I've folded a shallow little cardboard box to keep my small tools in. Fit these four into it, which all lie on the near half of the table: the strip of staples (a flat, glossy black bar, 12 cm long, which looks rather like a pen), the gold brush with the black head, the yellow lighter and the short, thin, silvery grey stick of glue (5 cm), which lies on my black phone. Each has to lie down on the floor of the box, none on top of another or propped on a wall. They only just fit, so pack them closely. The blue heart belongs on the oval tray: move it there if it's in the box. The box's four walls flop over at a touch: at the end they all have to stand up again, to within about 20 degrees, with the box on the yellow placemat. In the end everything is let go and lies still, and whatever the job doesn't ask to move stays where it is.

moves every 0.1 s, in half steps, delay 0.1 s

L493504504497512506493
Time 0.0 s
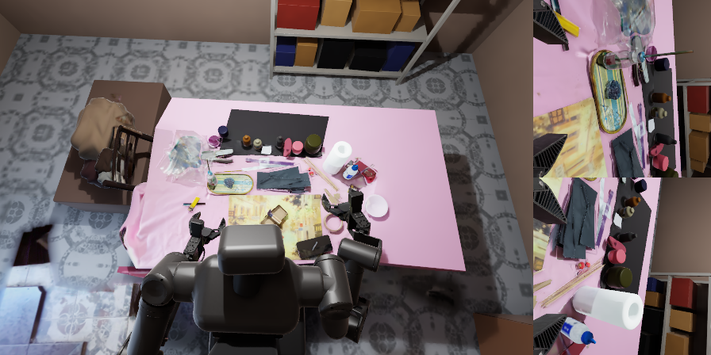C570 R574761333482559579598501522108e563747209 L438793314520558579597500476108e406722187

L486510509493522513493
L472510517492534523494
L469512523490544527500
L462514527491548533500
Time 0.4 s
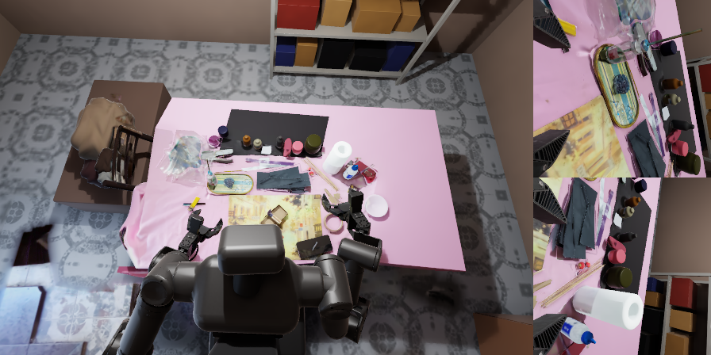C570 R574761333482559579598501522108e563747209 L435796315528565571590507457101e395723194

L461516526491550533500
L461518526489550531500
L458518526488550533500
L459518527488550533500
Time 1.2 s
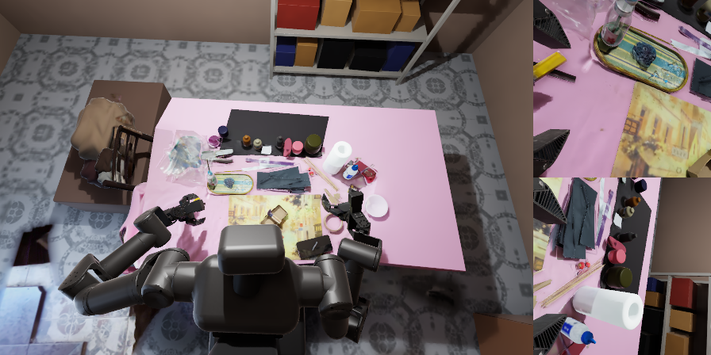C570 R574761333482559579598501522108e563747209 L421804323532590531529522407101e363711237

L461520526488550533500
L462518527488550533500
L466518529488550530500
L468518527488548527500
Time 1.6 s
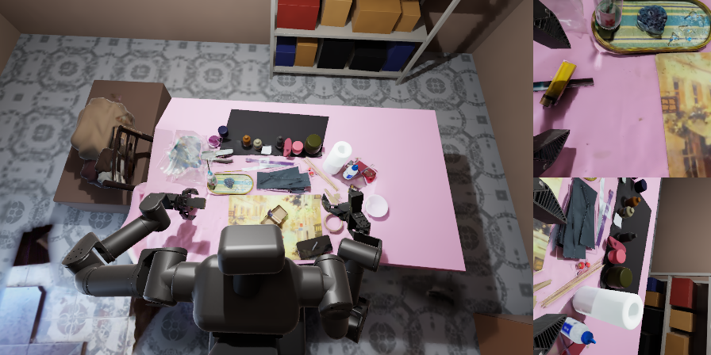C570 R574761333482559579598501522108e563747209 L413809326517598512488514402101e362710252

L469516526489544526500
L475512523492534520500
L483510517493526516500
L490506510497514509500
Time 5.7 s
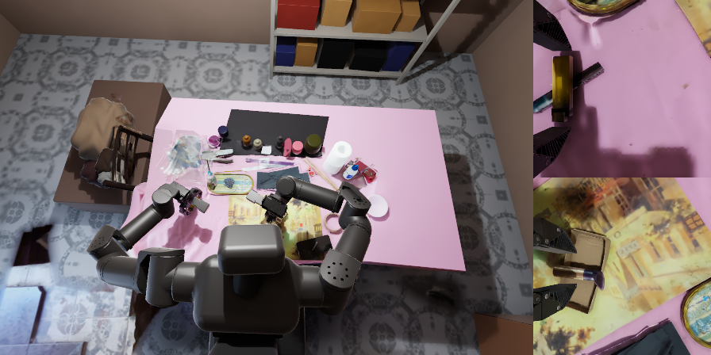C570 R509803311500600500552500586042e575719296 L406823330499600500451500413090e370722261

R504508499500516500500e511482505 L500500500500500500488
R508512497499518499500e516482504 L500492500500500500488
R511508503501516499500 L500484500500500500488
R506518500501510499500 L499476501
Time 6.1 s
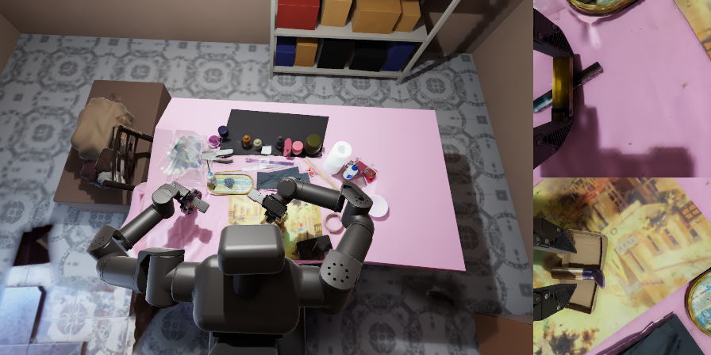C570 R509804311500600500560500580042e577718296 L407823329500600500451499413083e369722261

R504530496 L497472506
R500532494 L527472484501496499490
R501528493 L557474464501494499490
R500522494 L588486438500492500490
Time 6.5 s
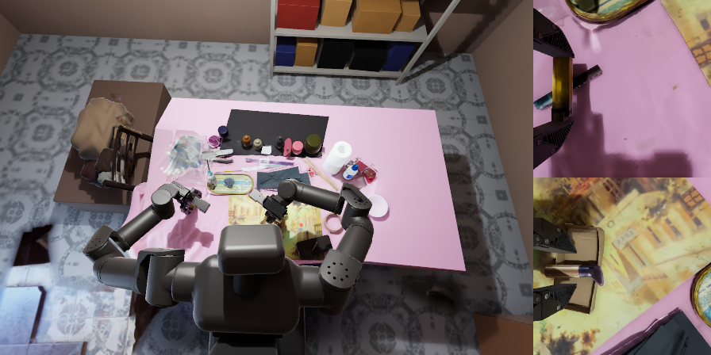C570 R510809312500600501562499578042e577719295 L410818327499600500453500412083e368721260

R499518496 L604496431500488500490
R499512496e499496504 L595504434499490496490
R499508496e500492506 L571504449499494496490
L535502475
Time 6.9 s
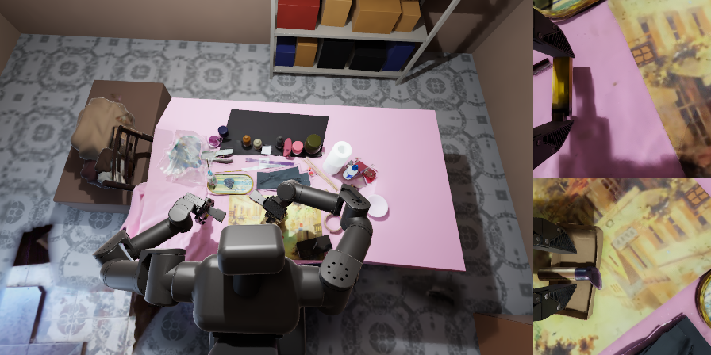C570 R509812311500600500562500578042e576720294 L427817316499600501460500409083e372727256

L515500490
hold
hold
hold
R500500500500500500465 L499512501
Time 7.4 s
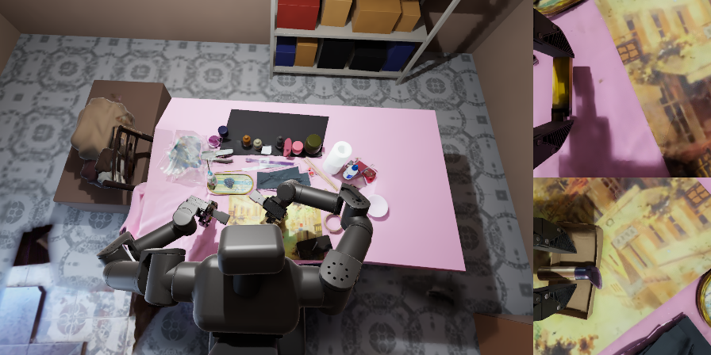C570 R510813311500600500562500578042e576720295 L430817313500600500460500408083e373729255

R500500500500500500465 L499528501
R500500500500500500475 L500530497
R500500500499500501489 L500526497
R500492500499500501489 L500518500
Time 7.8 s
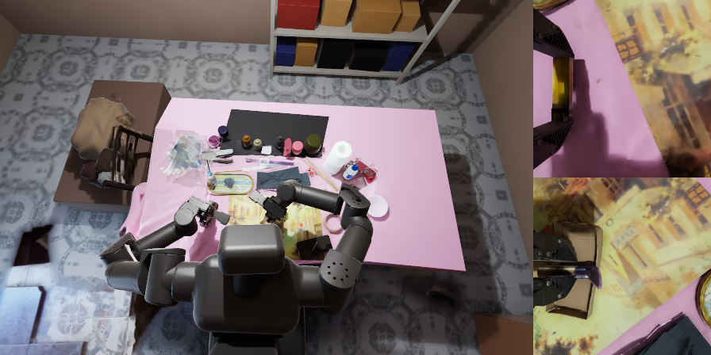C570 R509813311500600500562500578019e576720295 L430822313500600500460500408083e375730255

R501484499499500499489 L500514500
R501476501 L500508500
R501472501
R533476509 L500500500500500500514
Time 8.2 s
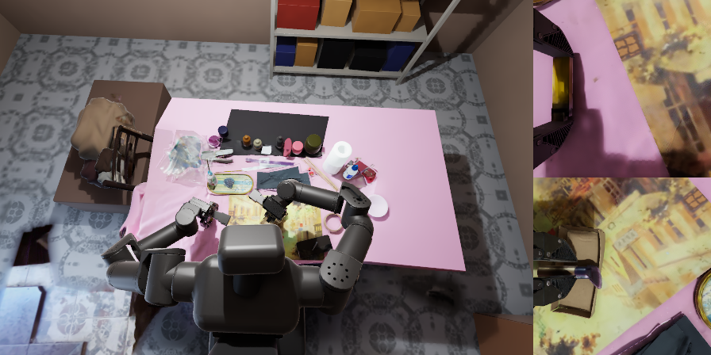C570 R509809311500600499562500578019e577718295 L430824313500600500460500408083e375731254

R564484520 L500500500500500500512
R597490530 L500490500500500500509
R609492531 L500480500
R618504531503504500490e570462462 L500466503
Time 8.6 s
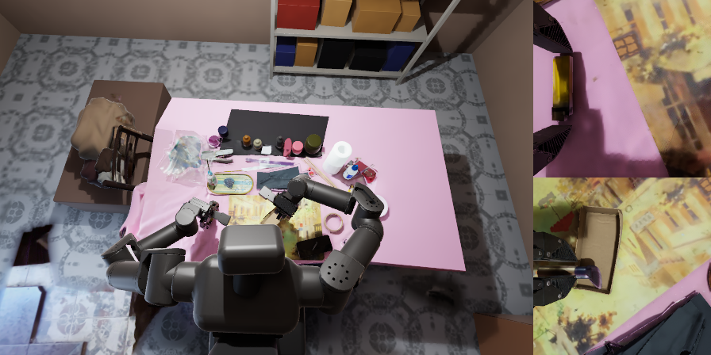C570 R523806314500600499562500579019e586714292 L430823313500600500460500408093e375731255

R615514528500506500490e564462459 L499458504
R614520527501506499490 L480450517500492500500
R606526525501506499490 L462446527500482500500
R582524516 L438452546503470500460
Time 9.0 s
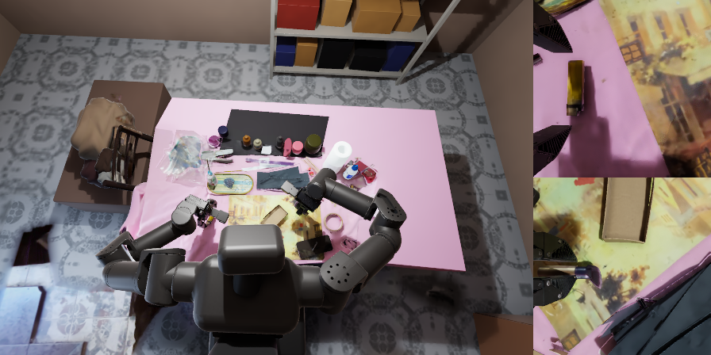C570 R546810320500600500564500577019e597708284 L428815314500600499464499407093e373728255

R562520508499504499490 L427460555503462500460
R533510507 L417476559501460501460
R514502503 L420488556501460501460
L436494546501468501474
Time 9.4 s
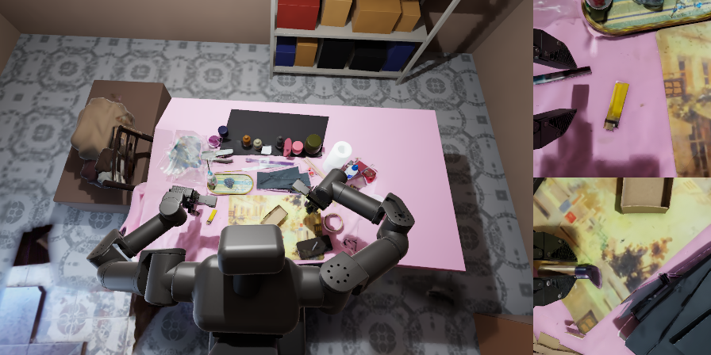C570 R556813322500600500566500576019e601705281 L414809324500600499489499401050e370724256

Re502486507 L452496537501476501485
Re502486507 L476498522501488501495
R507498504 L493496510
R503500503 L500498503
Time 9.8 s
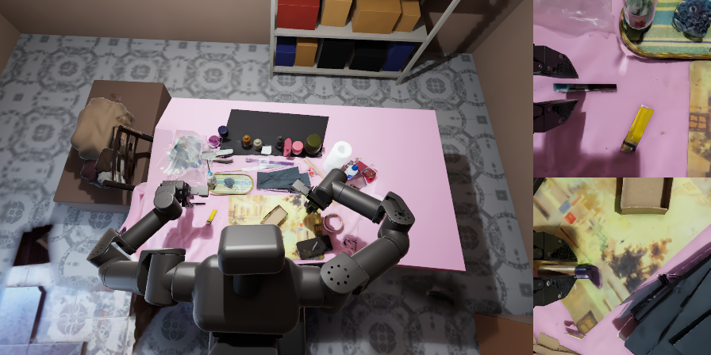C570 R556813322500600500565500576019e601704281 L406808330499600500502500400030e370724257

hold
hold
hold
hold
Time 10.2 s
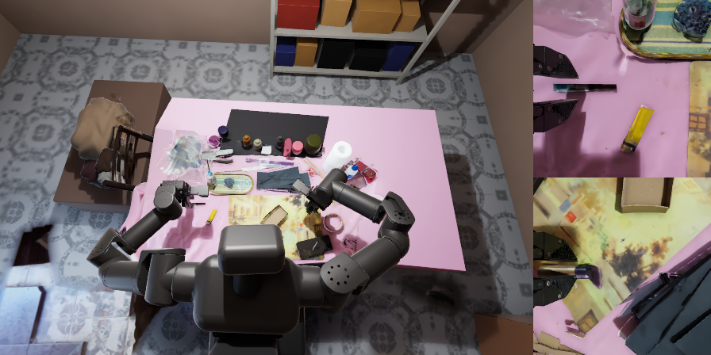C570 R556813322500600500566500575019e601704281 L406808330499600500502500400030e370724257

hold
hold
R500512500 L499510501
R500526500 L497522503
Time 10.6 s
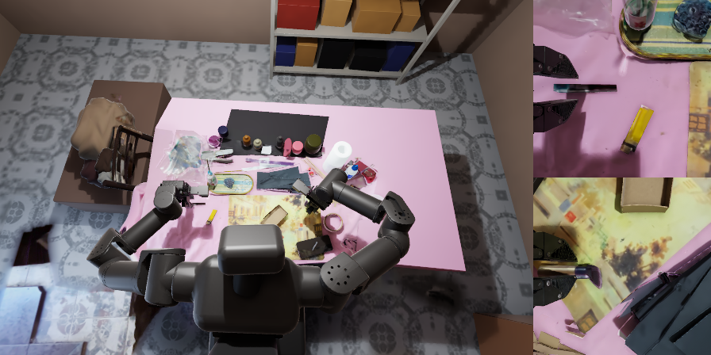C570 R556813323500600500566500575019e601704281 L406808330499600500503500400030e370725257

R499530496 L499536499
R498526493 L500546497
R497518494 L500546494
R497514494 L500540494
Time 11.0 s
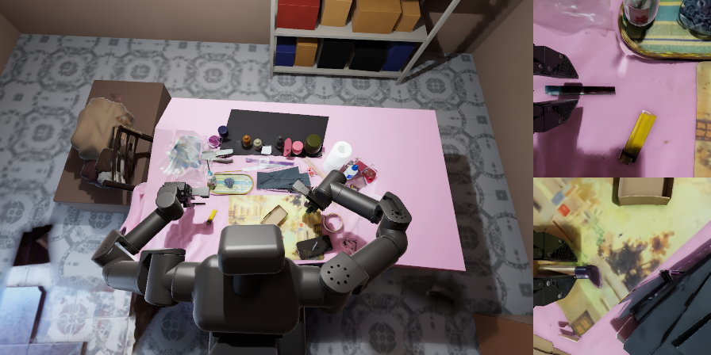C570 R557818323500600500566499575019e600706282 L405815331500600501503501400030e372727257

R497512494 L501532496
R497510494 L501526496
R497508494500500500514 L500516497
R497508494500500500513 L500510497
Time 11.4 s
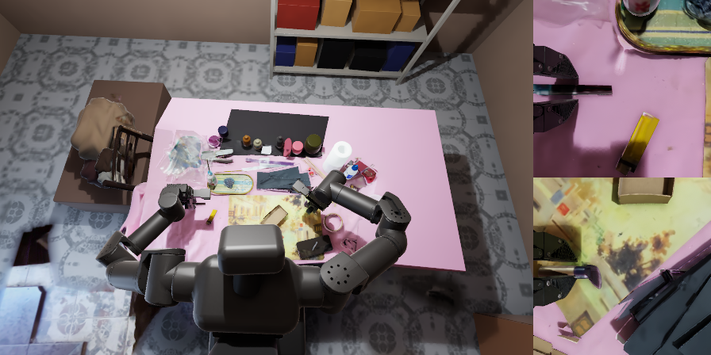C570 R557818323501600500566499575020e600706282 L405821330500600500503500400030e374730257

R497506494499500501510 L501506499
R497504497 L501506496
L501506496
L501506496
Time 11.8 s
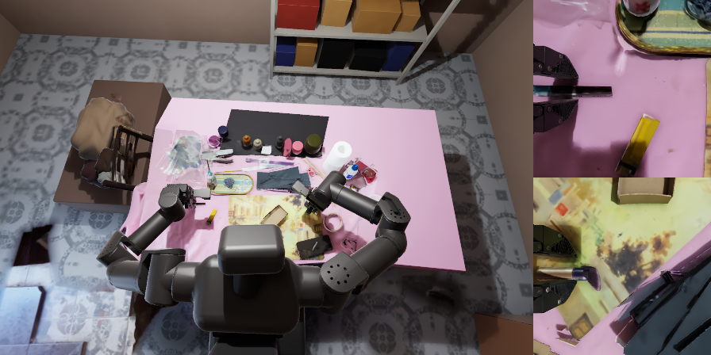C570 R556819323500600500566500575031e600706282 L405821331500600501503501400030e374730257

L500506494
L501506493
L501506493
L501506493
L501506493
L501506493
L501506493
L501506493
L501506493
R500486500 L501506493499500499475
R500472500 L501506493499500499475
R501456504 L500506494499502499482
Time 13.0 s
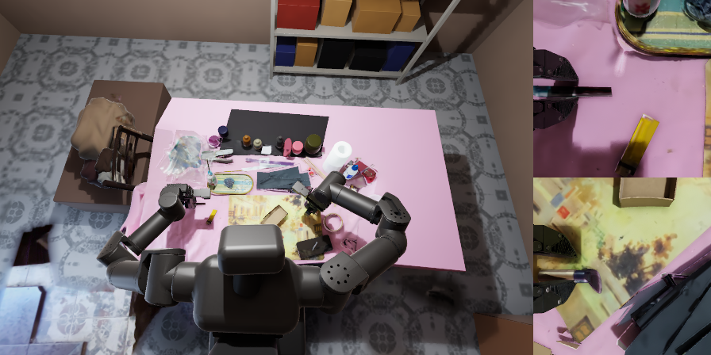C570 R556818321500600499566501575031e600706281 L405821331500600501503501400019e374730257

R502448507 L500506492497502500492
R500452492501518499491 L500488492499500501492
R501460476501536499491 L500468492499500501492
R504476456500548500493 L500448497
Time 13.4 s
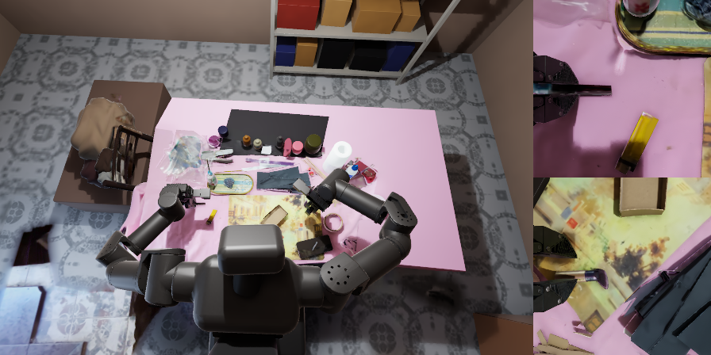C570 R556809320500600500572500569027e603703279 L406819330500600500503500400014e374729257

R505484446500556500500 L497436500
R503492436500558500500 L528448494500520500490
R503498433500558500500 L556464488500542500490
R503500422497556500500 L582478482500558500490
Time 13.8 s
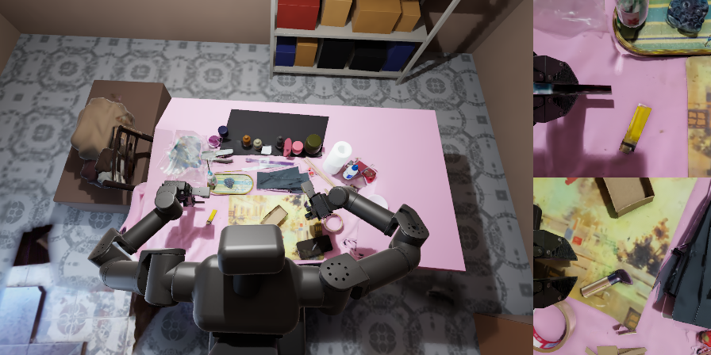C570 R556806310500600501594499534023e609702269 L409809330500600500493500400014e371725258

R502502415497556500500 L589484480500562500490
R500502417497556500500 L597492477499564499490
R499502418496556501500 L599498479499566499490
R500502425497558500500 L600502480500566500490
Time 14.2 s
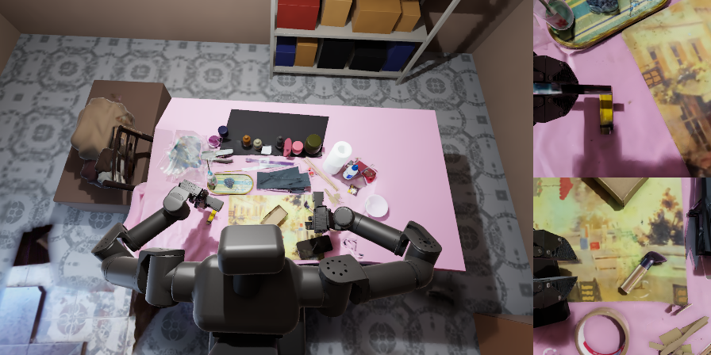C570 R556806296500600501600500492023e614699256 L427806326500600500450500413014e373726262

R500500425497558500500 L600504480500564500490
R497500425496554501500 L606504477500564500490
R499500426496550501500 L607504479500564500490
R498500439497540500500 L614504477499566499490
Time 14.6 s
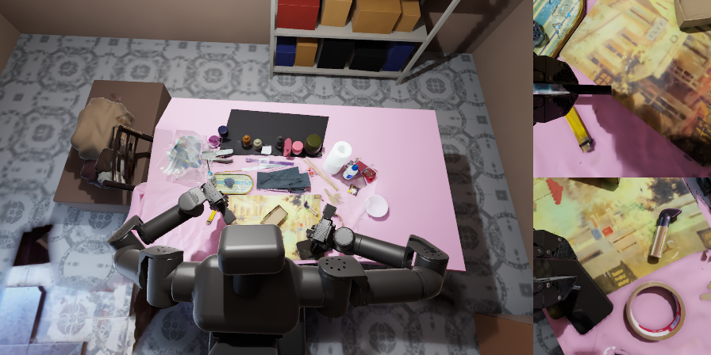C570 R556806283500600501587501452023e617695248 L449806321500600500416500445014e381732270

R498500451497530500500 L616504479500566500490e568518571
R497500472499514501500 L604504482500564500490e565506574
R498500487 L587502485501564501490
L580504486501564501490
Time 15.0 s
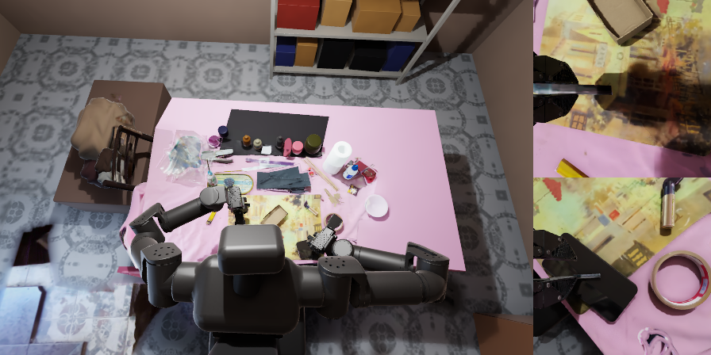C570 R555806276500600500578500437023e617694245 L471807317500600500401500490014e394735283

L586504483500566500490
L589504483500566500490
L590504485501564501490
L590504485500562503490e606470564
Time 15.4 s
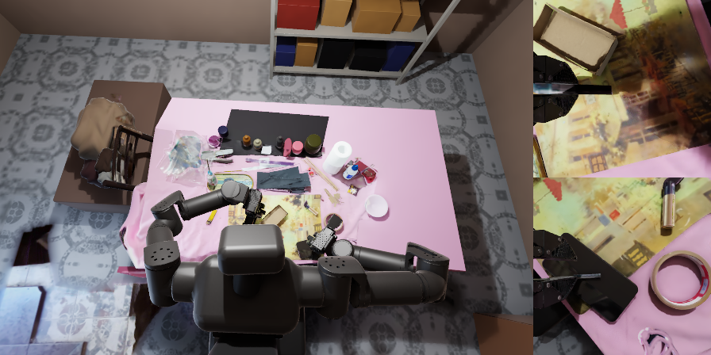C570 R555806276500600500578500437023e617694244 L490808313501600500407501537014e411734295

L589502483500560503490e611462558
L566502492503548503490
L549504495501536501490
L521504498501520501490
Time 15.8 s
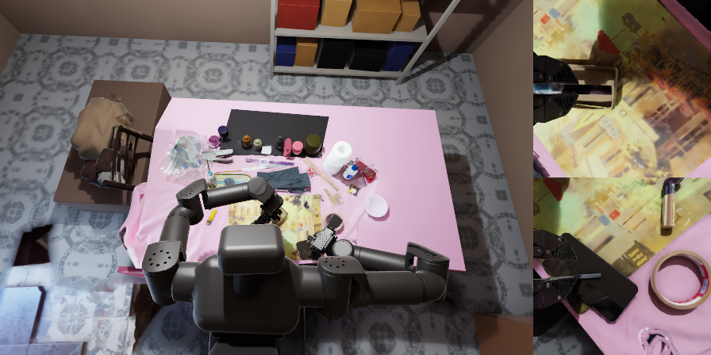C570 R555806276500600500578500437023e617694244 L507808310501600500428501569014e430729304

L504500501501506501490
L494504500
L496504499
L496502499
L496502499
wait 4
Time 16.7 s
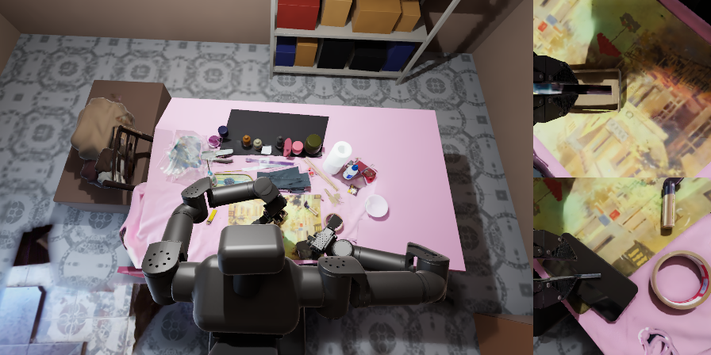C570 R555806276500600500578500437023e617694244 L508808310500600500432500573014e435728305

hold
L501510504
L502518510500496500490
L503526506
L504532499
L504532496
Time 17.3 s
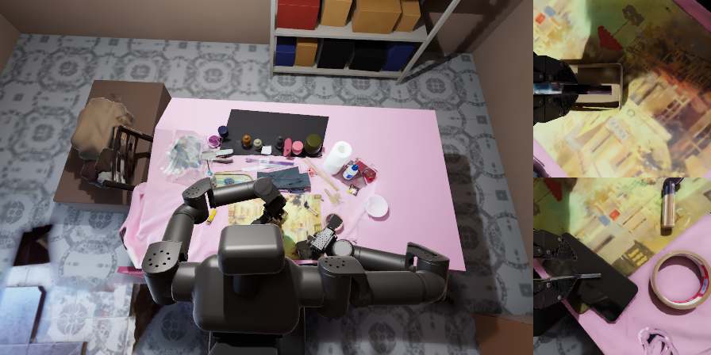C570 R555806276500600500578500437023e617694244 L508812311500600501431500572014e435728305

L501530496
L501522496
L501516496
L503510497
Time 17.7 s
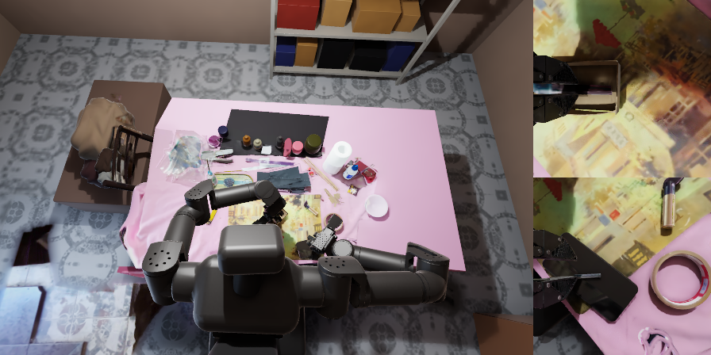C570 R555806276500600500578500437023e617694244 L508818311500600501430500572014e437730304

L503508497
L504506496500502500514
L504504496500502500505e506492506
L503500497e503492506
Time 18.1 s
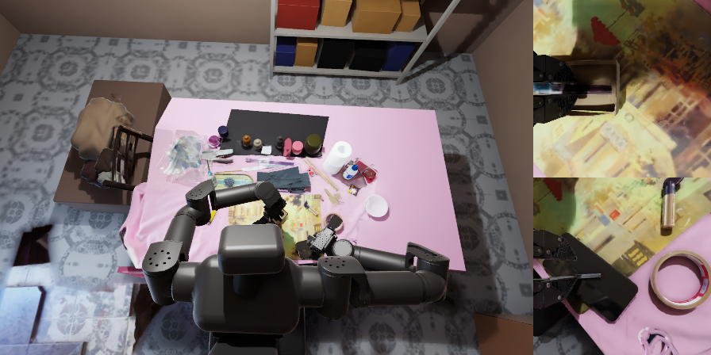C570 R555806276500600500578500437023e617694244 L508819311500600500431500572018e437730303

L503498503
hold
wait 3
L501484501
L500470500
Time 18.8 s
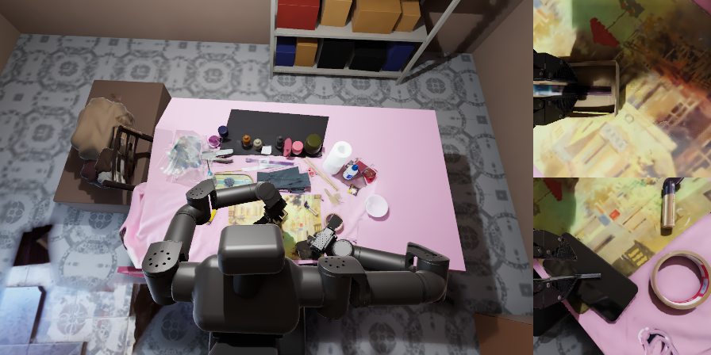C570 R555806276500600500578500437023e617694244 L508819311500600500431500572019e437729304

L500460503
L500460503
L506472500500498500533
L510486496500498500533
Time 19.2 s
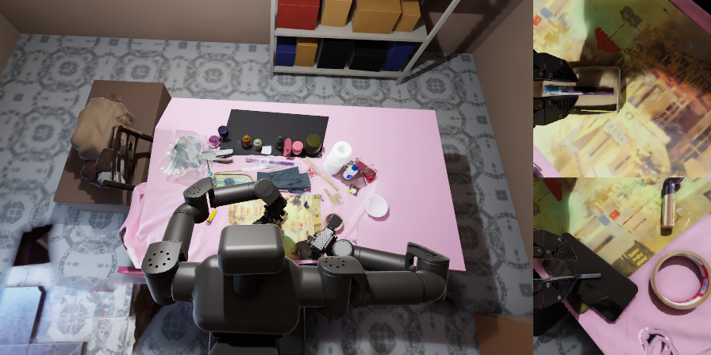C570 R555806276500600500578500437023e617694244 L508812310500600500431500572023e436728305

L514502488500500500524
L515514484499500499508
L508530489
L500536494
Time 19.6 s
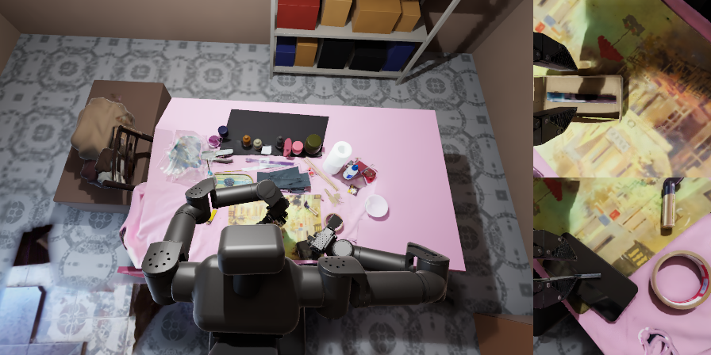C570 R555806276500600500578500437023e617694244 L511813309500600500431500572050e438728305

L497532497
L497528497
L497520497
L497514497
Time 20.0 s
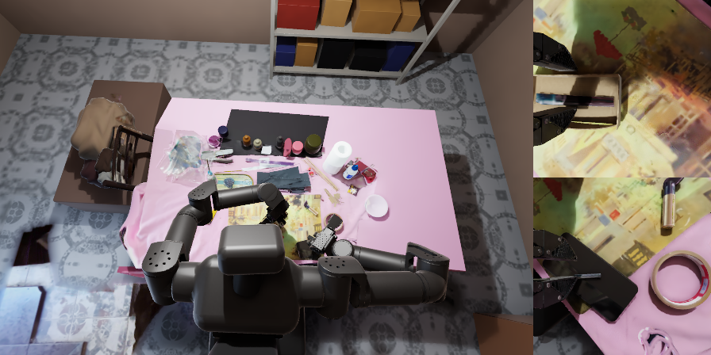C570 R555806276500600500578500437023e617694244 L511819308500600500430500572050e439729303

R506510494500496500500 L503506494501502501486
R511518489500490500500 L506498491501502501486
R511530491499494499500 L508496489500500500475
R506538497 L507496490499500499481
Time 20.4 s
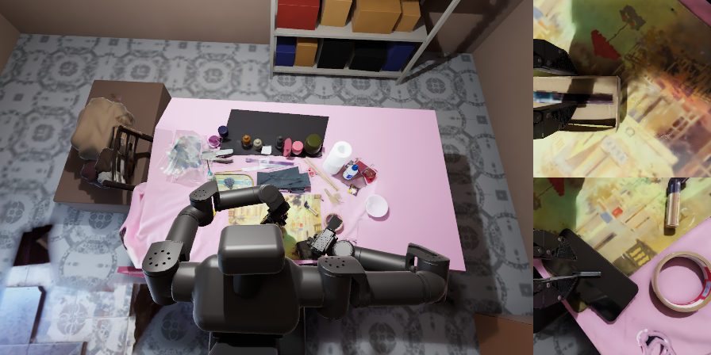C570 R557808274500600500580500440023e617695244 L512819308500600501431499572038e440730303

R499536501 L506498491499500499481
R499532499 L504498493500500500488
R499524501 L503498494500500500493
R499520499 L503498497
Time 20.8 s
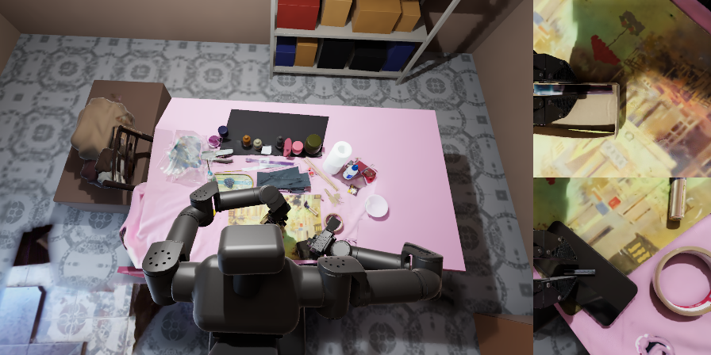C570 R557815274500600500580500441023e616698246 L513819306500600501431499572017e440730303

R499514501 L501498499500500500505e502492507
R500510500 L501496499500500500505
R499504501
hold
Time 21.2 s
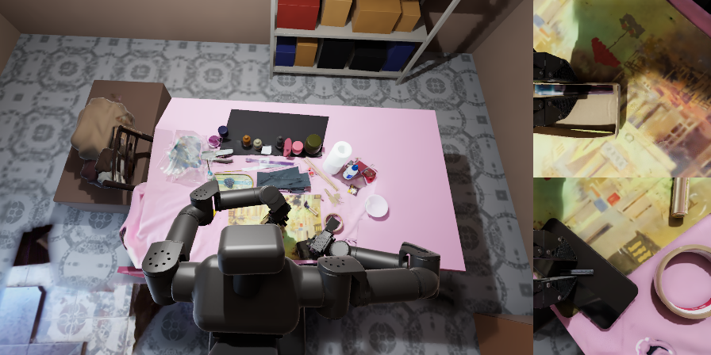C570 R557817274500600500580500440023e616700246 L513819306500600500431500572020e440729303

hold
hold
R499502501500500500477 L500486500
R499502501500500500477 L500474500
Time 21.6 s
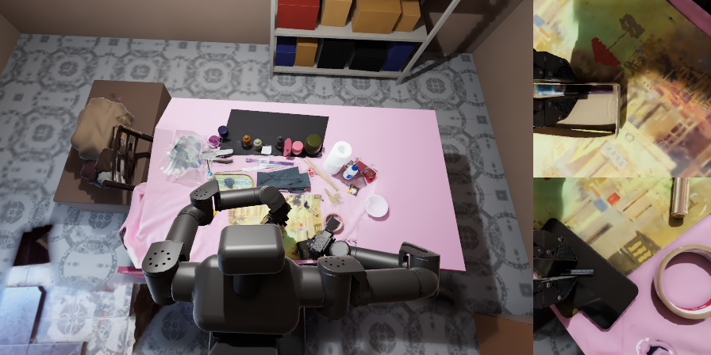C570 R557817274500600500580500440019e616700246 L513818306500600500431500572021e440729303

R501502501500500500486 L500462503
R500500500500500500494 L500456503
R500490500500500500494 L472458506500478500540
R500478500500500500494 L444464509500458500540
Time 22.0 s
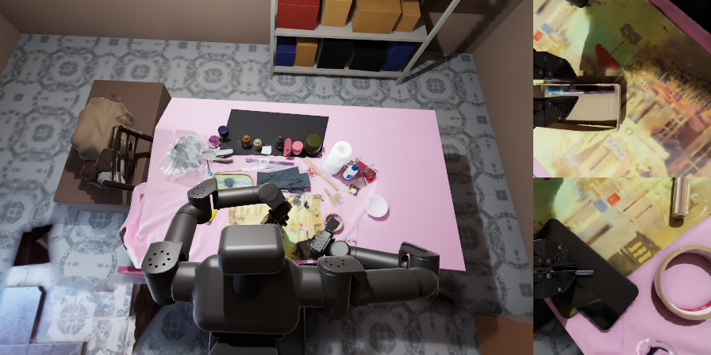C570 R557817274500600500580500441006e616700246 L512810306499600501429499570026e436729304

R501466501 L418482507499446499540
R500460506 L414488503499438496540
R474458533501486501494 L405500503499436499540
R447458560501472501494 L404506501499436499530e389506448
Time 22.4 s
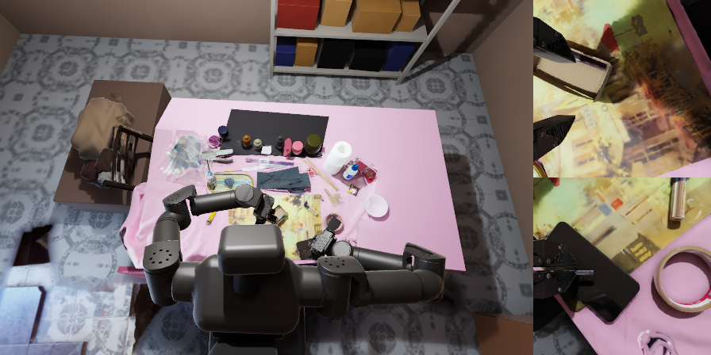C570 R556811274500600498581499442006e616698246 L495807308499600501407499536079e415732298

R418472596504460501494 L398508501499436499516e392496445
R407490610504454501494 L393508504500436500505
R400500617506456503494 L390510504499436499500
R403502615504458501494 L387512504499436499500
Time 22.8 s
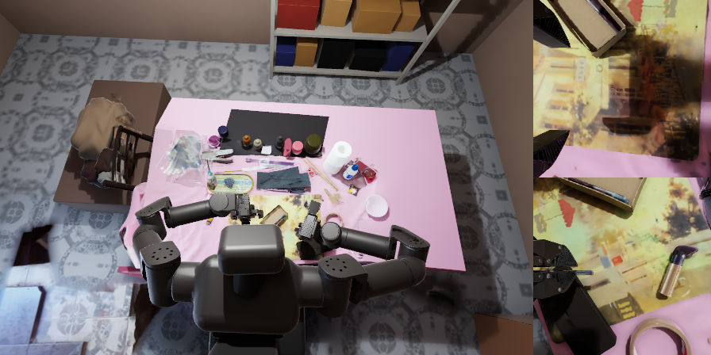C570 R541808290501600498595499468006e610708260 L474808310500600500401500489102e393732286

R404502610504456501494e421556599 L394510506500436500500
R407500610504456501494e414540597 L408508503500436500500
R425500586501466501494 L412508501500436500500
R443498570503474500494 L408510503499434501500
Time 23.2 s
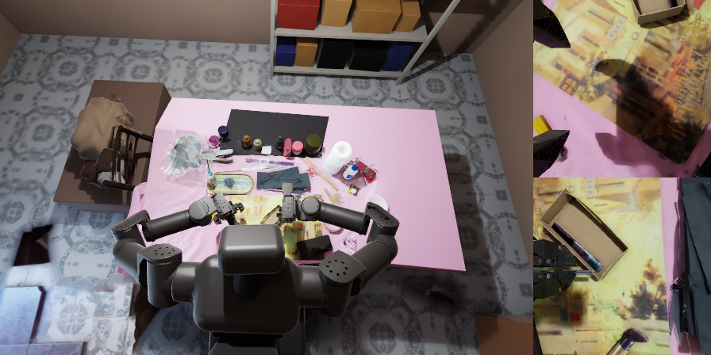C570 R522809309500600499600500499006e596718278 L453810312500600500417500444102e379728273

R472500537503488500494 L407510504499436501500
R490498516 L408508506500440500500
L424506504500452500500
Re502484513 L439506502500464500500
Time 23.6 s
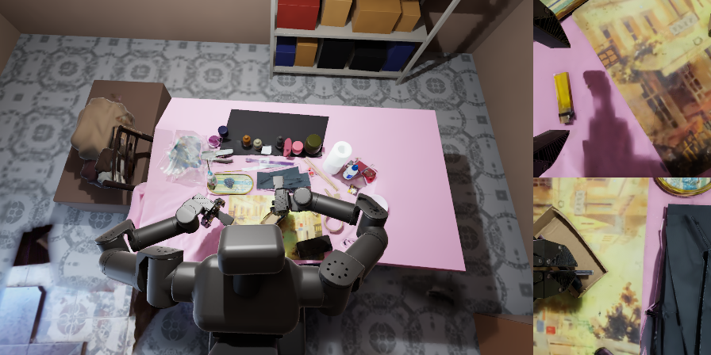C570 R517809316500600500600500507006e589719285 L437812313500600500446500416102e372723265

Re502484513 L470502502500482500500
R503494503 L489500500
R500498500
hold
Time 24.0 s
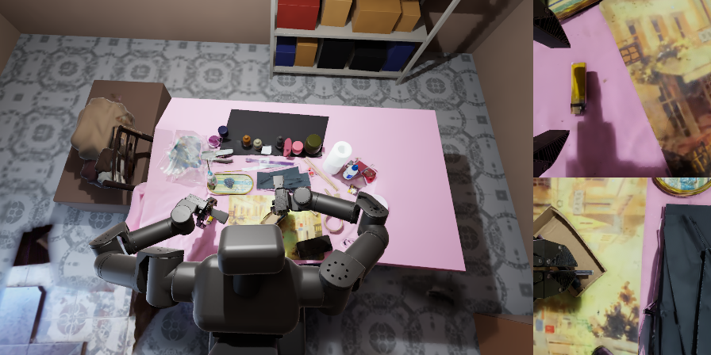C570 R517809316500600500600500507006e589717287 L430812313500600500460500408102e369721262

hold
hold
hold
hold
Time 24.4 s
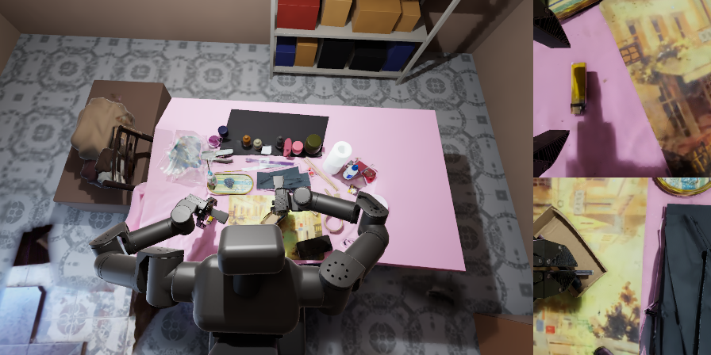C570 R517809316500600500600500507006e589717287 L430812313500600500460500408102e369721262

hold
R499508501500498500494
R496514504
R497524503 L501510501
R499530501 L503518500
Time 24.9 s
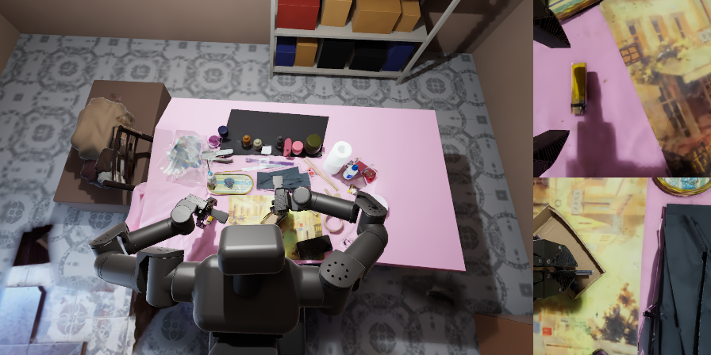C570 R516811317500600501600500507006e588717287 L430813313500600500460500408102e369721262

R501532496 L500530497
R500530494 L499538496
R500524494 L497538494
R500518494 L498534493
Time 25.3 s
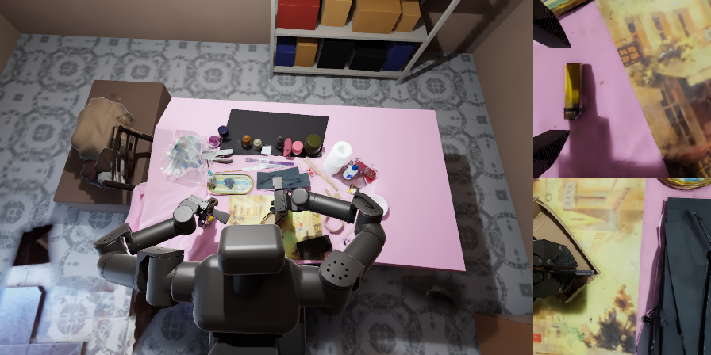C570 R516816317500600501600500507006e587719287 L430818314500600501460501408102e371724262

R501512496 L500526494
R500508497 L499520496
R500506497497498500514e497494506 L497514497
R500506497499498501505e497494506 L499512496
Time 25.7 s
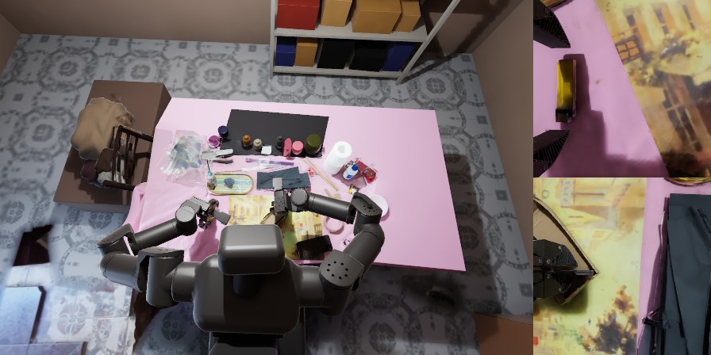C570 R516818317500600500600500507007e586720287 L430822314500600500460500408102e372725262

L500508494
L500504494
L499502496
L499502496
